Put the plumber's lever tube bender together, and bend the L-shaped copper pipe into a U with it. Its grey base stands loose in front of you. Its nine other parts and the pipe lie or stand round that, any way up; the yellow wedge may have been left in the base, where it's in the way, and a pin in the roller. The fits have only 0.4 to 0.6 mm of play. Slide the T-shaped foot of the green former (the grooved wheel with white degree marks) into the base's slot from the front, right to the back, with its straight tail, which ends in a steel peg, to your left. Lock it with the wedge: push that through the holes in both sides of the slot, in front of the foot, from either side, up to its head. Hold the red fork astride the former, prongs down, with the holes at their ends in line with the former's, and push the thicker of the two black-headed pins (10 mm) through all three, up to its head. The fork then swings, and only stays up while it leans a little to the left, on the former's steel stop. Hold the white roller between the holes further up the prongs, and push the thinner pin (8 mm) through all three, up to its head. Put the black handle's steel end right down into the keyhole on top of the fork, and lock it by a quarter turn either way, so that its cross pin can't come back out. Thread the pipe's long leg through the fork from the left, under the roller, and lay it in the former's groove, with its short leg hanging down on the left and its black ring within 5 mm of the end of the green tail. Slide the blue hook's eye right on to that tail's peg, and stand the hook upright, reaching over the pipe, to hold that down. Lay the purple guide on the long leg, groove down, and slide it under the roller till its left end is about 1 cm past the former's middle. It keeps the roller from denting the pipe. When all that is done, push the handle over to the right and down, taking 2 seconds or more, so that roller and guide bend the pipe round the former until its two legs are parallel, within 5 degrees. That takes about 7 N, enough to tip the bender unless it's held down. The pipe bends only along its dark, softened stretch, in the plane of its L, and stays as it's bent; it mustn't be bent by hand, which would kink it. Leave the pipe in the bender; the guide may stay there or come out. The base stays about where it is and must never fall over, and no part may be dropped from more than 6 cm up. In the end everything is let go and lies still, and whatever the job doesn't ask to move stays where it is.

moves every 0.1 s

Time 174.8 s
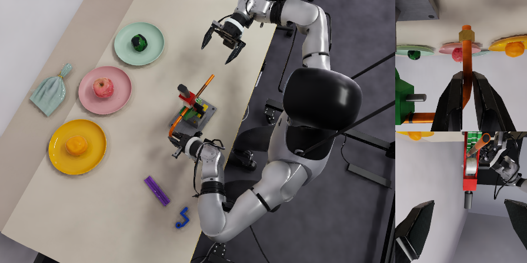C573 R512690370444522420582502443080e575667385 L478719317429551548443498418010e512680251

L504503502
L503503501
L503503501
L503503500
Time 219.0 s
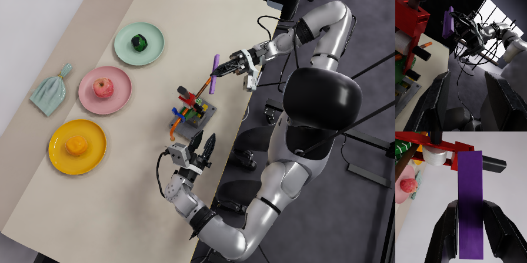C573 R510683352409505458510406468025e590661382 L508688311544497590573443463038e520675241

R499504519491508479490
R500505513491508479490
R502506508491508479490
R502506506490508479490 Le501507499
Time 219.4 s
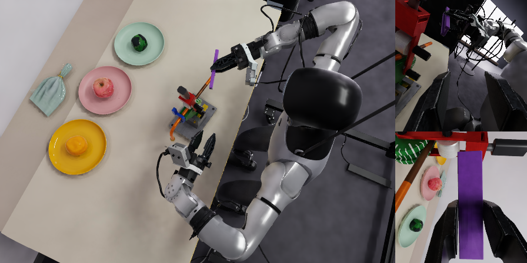C573 R510685356409524466483404478025e593659380 L508688311544497590573442463038e520675241

R503506505490508479490 Le501507499
R503505504490508479490
R504505505491509480490 L499497500
R503505506491509480490
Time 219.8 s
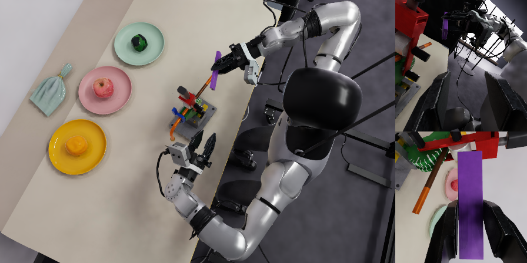C573 R511688356415543470458410491025e594658380 L508688311544497590573443462038e520676241

R503505506491509480490
R503505506491509480490
R503504507491509480490
R503504507491509479490
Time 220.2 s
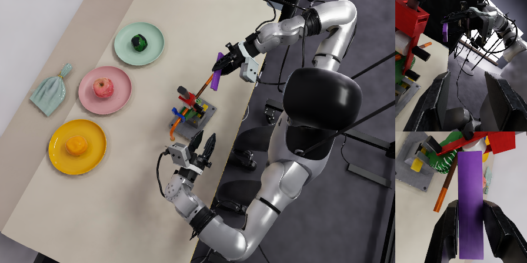C573 R513690356426561472436423503025e591658381 L508688311544497590573443462038e520677241

R502503507490510480490
R502503507491510480490
R502503507491510480490 Le500507500
R502502507491510480490 Le501507500
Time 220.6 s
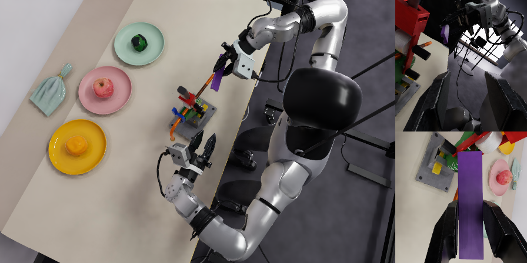C573 R515693356439574471421440515025e586658382 L508688311544497590573442463038e521677241

R502502508491510481490
R502501507491510481490 L499498500
R500502506490511482490
R498503505490512482490
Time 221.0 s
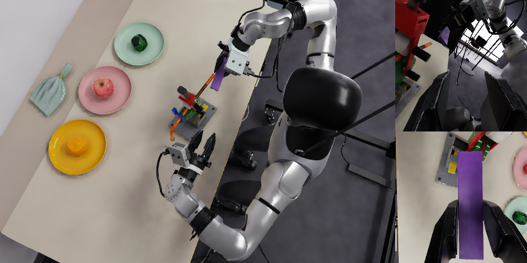C573 R516695357458585468411466529025e579658383 L508688311544497590573443463038e521678241

R493507503489513484490
R488510501489514486490
R489506502492511492490
R489506502493511494490
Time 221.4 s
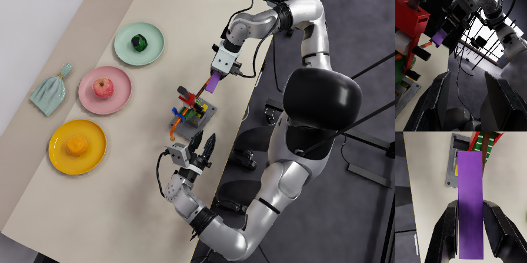C573 R514698356467587464411484542025e571658383 L508688311544498590573443463038e521678241

R489506502494510495490
R488506500494509495490
R489504502495509496490 Le500506500
R491501502496506498490 Le501507500
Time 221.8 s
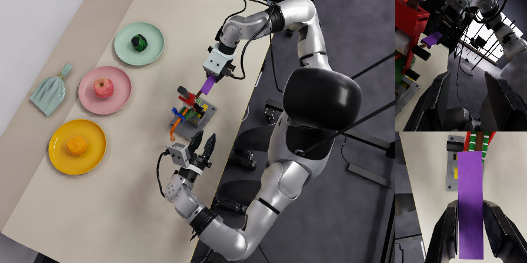C573 R511702356470588462414493551025e567659382 L508688311544497590572442462038e521679241

R492501502496506498490
R492501501496506498490
R491502500496506498490
R491502501496506498490
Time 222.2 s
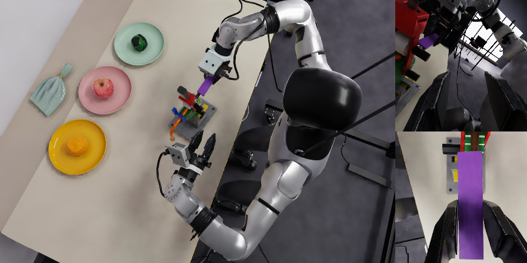C573 R510703355472587461416497555025e564660382 L508688311544497590573443462038e521680241

R492501501497505499490
R494498502498503500490
R496497502
R497497502
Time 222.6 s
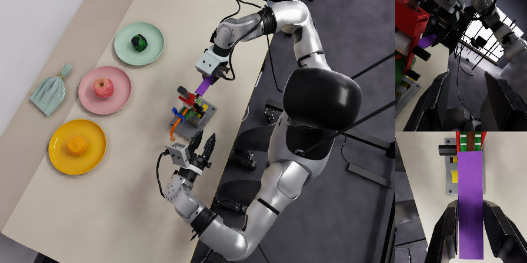C573 R508704355472587460418500557025e563660382 L508688311544497590573443463038e521680241

R496496501
R497496501
R497497501
R498497500
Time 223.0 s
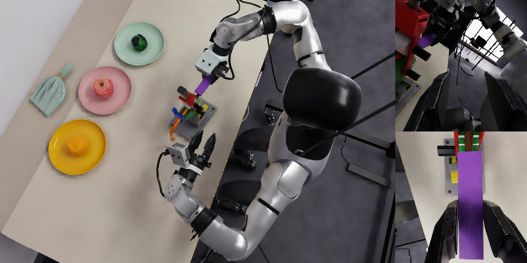C573 R508704356472587460418500558025e563660382 L508688311544497590573443463038e521680241

R498497500
R499498500
hold
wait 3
R498502498499500501490
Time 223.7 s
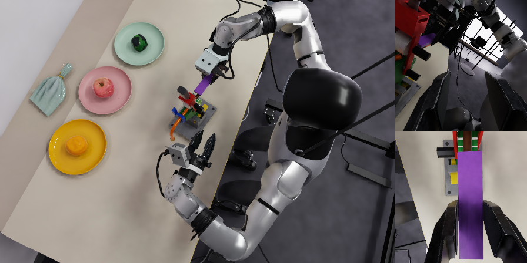C573 R508704356471587460418500558025e563661382 L508688311544497590573443463038e521680241

R496504495
R497505495
R497505495498500500490
R497506495
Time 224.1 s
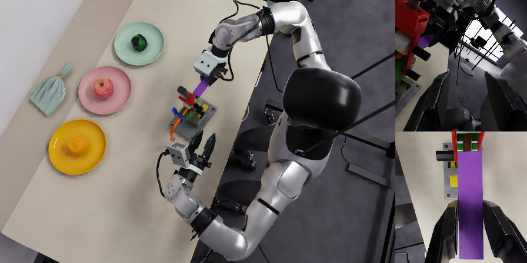C573 R506705354470586459418500558025e562661382 L508688311544497590573443463038e521680241

R497507494
R498506495
R498506497
R499504498
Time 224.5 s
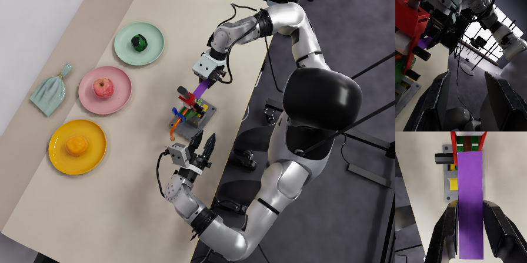C573 R506706353470586458418500558025e561662381 L508688311544497590573443463038e521680241

R500503498
R500502499
R500502499
R501502499
R501502499
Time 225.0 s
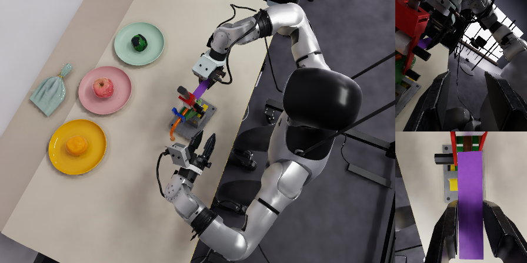C573 R505707353470586458418500558025e561663381 L508688311544497590573443463038e521680241

hold
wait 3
R499500499
R498499499
R497499498
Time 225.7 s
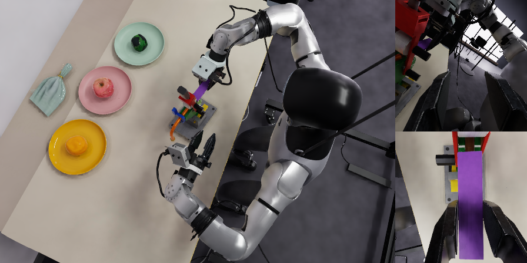C573 R505707352471586457418500557025e560663381 L508688311544497590573443463038e521680241

R496498498
R496498497
R496498497
R496498498
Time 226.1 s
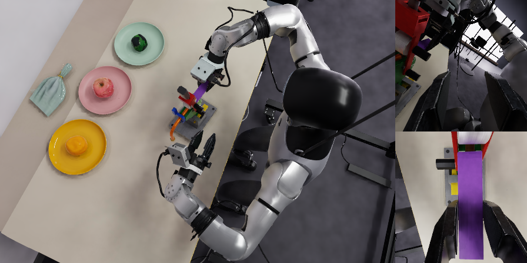C573 R504707351471586457418501557025e559663381 L508688311544497590573443463038e521680241

R497498499
R497498499
R497498499
R497498499
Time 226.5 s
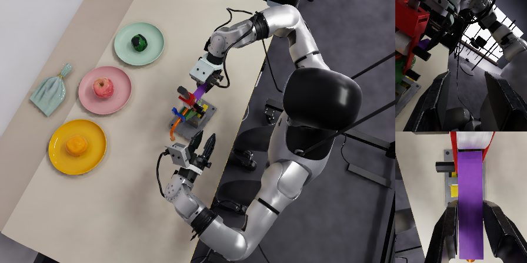C573 R504707350471586457418501557025e558663380 L508688311544497590573443463038e521680241

R497498499
R497498498
R496498497
R496498497
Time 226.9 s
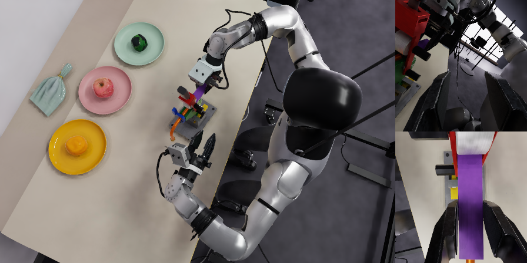C573 R503707349471586457418501557025e557663380 L508688311544497590573443463038e521680241

R496498497
R497498498
R498498500
R499498501
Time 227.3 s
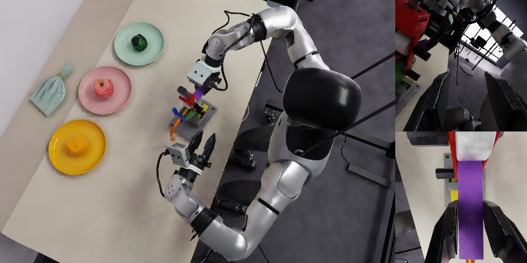C573 R502707348471586457418501557025e556663380 L508688311544497590573443463038e521680241

R499498501
R499498501
R499498501
R499498501
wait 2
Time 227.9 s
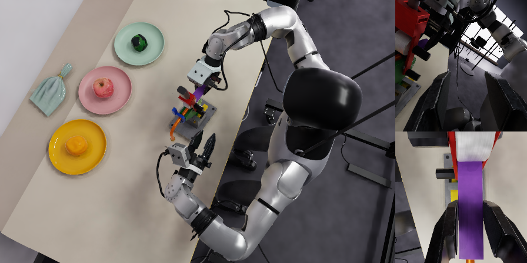C573 R502707348471586457418501558025e556663379 L508688311544497590573443463038e521680241

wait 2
R499500500500500500516
R499500500499500500516
R500500500499500500513
hold
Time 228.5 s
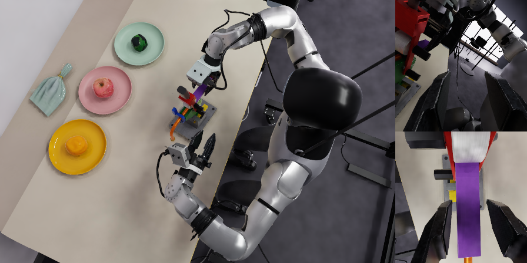C573 R502707349470585457419500558039e556663379 L508688311544497590573443463038e521680241

hold
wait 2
R502498502
R503494503
R505487506
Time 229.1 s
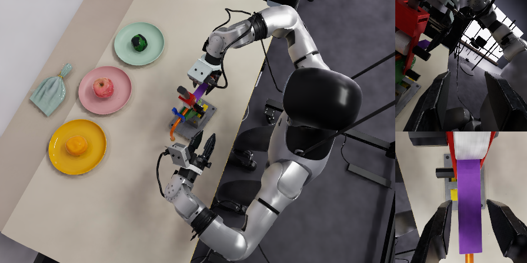C573 R503706349471585456419502558040e557662380 L508688311544497590573443463038e521680241

R506481508501500500500
R508477511502500501500
R509477513501501501500
R509481515499503505500
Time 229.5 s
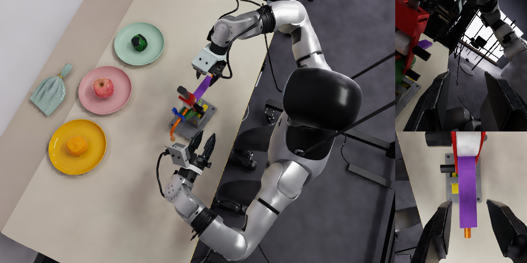C573 R505698353468585457419500559040e562659381 L508688311544497590573443463038e521680241

R507485514497506509500
R506489512495508513500 L499506502497496502500
R505492509493509516500 L497512503494493504500
R504493509493509518500 L497517504491490507462
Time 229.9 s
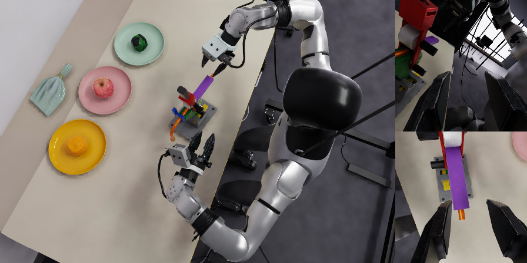C573 R508695360451576458428491569040e573660383 L507691311538503592576442470031e522679240

R503492507493509519500 L496519505490487509462
R500488500493509519500 L496522506488486509477e510496492
R498484494492509519500 L496521507488485510500e509498493
R493478481491510519500 L495520507488486511500
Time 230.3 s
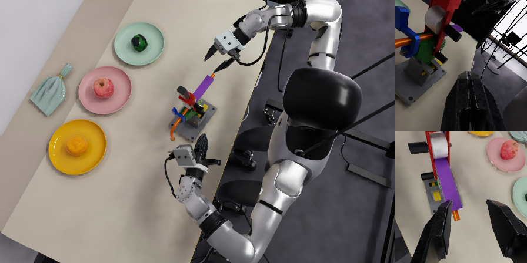C573 R508691361430560461441481578040e584660383 L505700313520521596584447494000e525678238

R489475473491511519500 L495522506487486511500
R488473467491510517500 L494521506488486511500
R488473468492511516500 L495522505487486510500
R492481477494508511500 L497515504491491508500
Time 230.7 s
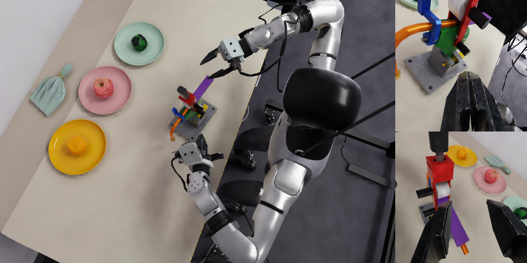C573 R504681351414540467455476586040e584660383 L503707315500536593589457516000e527678237

R492483477494508511500 L497517503490490507500
R490481477493510514500 L496523503488488508500
R490483473492511517500 L497526505487486509500
R491488479491513517500 L497527504486486509500
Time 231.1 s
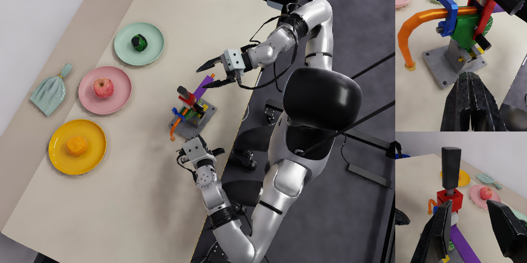C573 R501675342406521474469477592040e577662384 L501714317481547586588470536000e526681237

R492496484492513517500 L497528503485485509500
R493500490493513517500 L498527502486486509500
R495501496496509513500 L501520501490491506500
R497499497497508511500 L500517500490493505500
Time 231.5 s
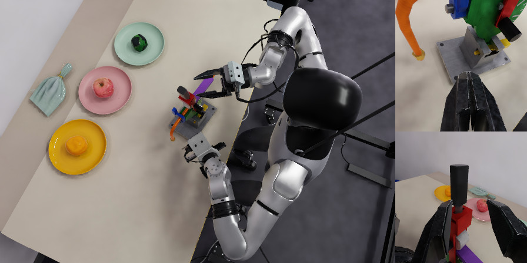C573 R499674337401503484483481597040e566669384 L499721318465555576584482551000e524688240

R497500496497508510500 L499514500491494505500
R497502494497506509500 L501514502492494505500
R497502497498506508500 L501513500493495504500
R498502500500505505500 L502508501496497503500
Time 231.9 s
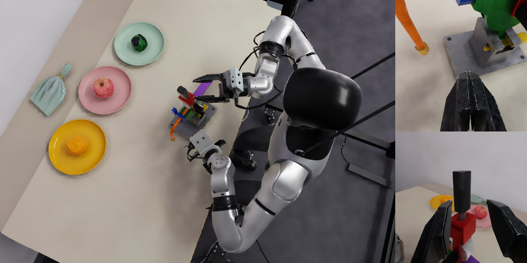C573 R497674335401491492493483598040e558675382 L498726318456560567579492560000e523694244

R499502498499504504500 L502507500496498503500
R499503498499504505500 L501508501496497504500
R498504496498504506500 L501509502495496504500
R498503497499504506500 L500508502495496504500
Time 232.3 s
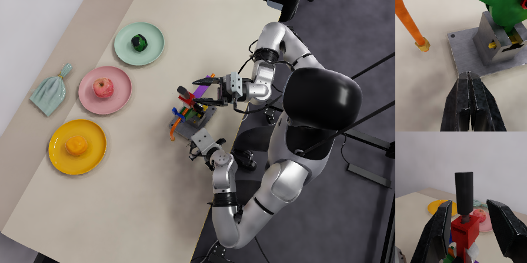C573 R497674334401485496499486599040e555679379 L498728319450561562576497564000e522697247

R499502499500503504500 L501505500496498502500
L502503500
R501502500 L503502500
R501502499 L503501501
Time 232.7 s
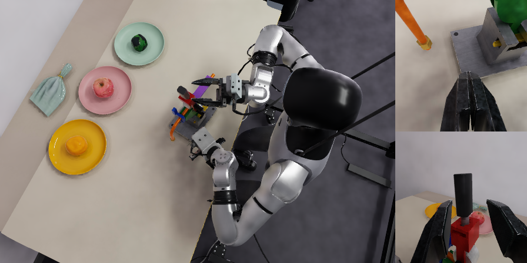C573 R496674334402482499501486599040e553681378 L497729318448562559575500566000e522698248

R501503498 L503501501
R501502498 L503501501
L503500501
L502500501
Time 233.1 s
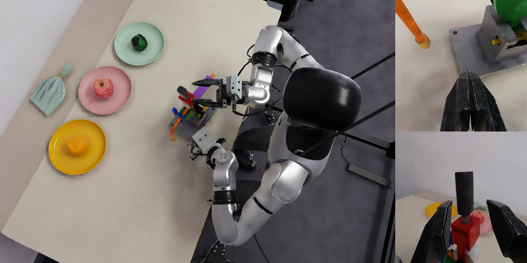C573 R496674334402482499501485599040e553681378 L498730318449562559575500566000e522698248

L501499501
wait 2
L497505504
L493512508
L489519510
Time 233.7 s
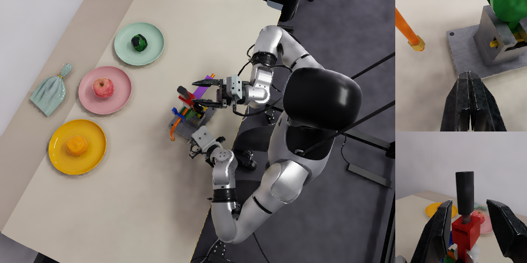C573 R497674333402482498501485599040e553681378 L497732321449562560576499565000e522700250

L487521510
R494499500 L489520507
R488499500 L492518504
R481498501500500499500 L495516501
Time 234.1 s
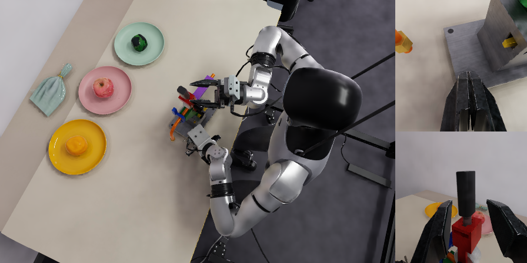C573 R494675333401483498501485599040e552681378 L494738324449562560576500565000e522703253

R480496501 L498513500
R485495501 L499509499
R488496501 L500509498
R489495501 L502511497
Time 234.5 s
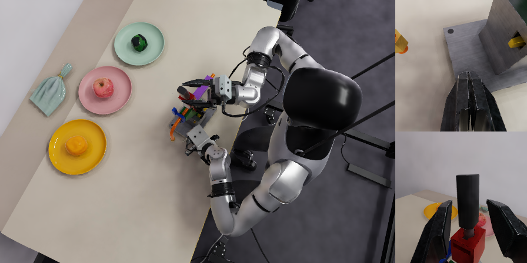C573 R489675333401484498501484599040e551680377 L493739324448560561576500565000e522704253

R489495501 L502513496
R491495502 L503514495497500498500
R491495502 L504515495497500498500
R491494501 L505516494496500497500
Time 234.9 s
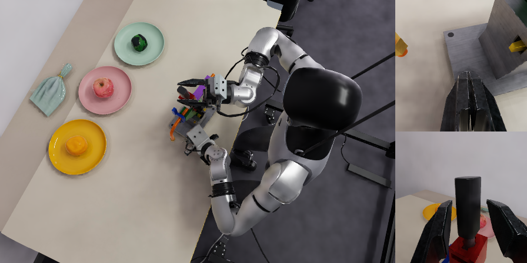C573 R487674333401484498501484599040e550680376 L493739325446557562575499566000e523705254

R490494501 L505518493496500497500
R493494501 L506518493495501497500
R496495501 L505517492494500497500
R498495501 L506517491494500496500
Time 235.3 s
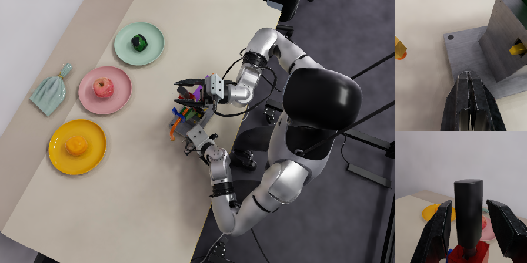C573 R485674333401484498501484599040e549680376 L492739326445555563575499566000e523705254

R499495500 L506517491494500496500
R499495501 L507517491494501496500
R499495501 L506517491494500496500
R499496501 L506517491494500496500
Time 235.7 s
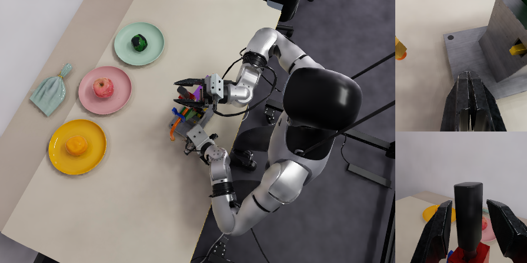C573 R485674333401484498501485599040e549680376 L492739326445555563575499566000e523705254

R499497501 L506517491494500496500
L506517491494500496500
L506517491494500496500
L506517491493500496500
R501498505499501499492 L507517491493500496500
